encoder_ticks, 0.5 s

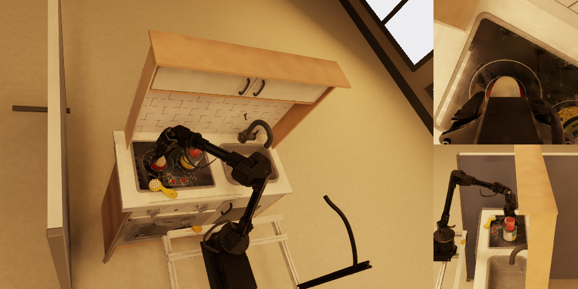R joints 28 16 12 1 53 1, 312 168 38, 9 5 -99, 44 -90 0, 48. Camera -191 503 912, 46 -48 -75, -27 -88 40
2370,2235,2181,2058,2656,2063,48

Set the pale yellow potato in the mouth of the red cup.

2369,2263,2194,2060,2620,2060,26
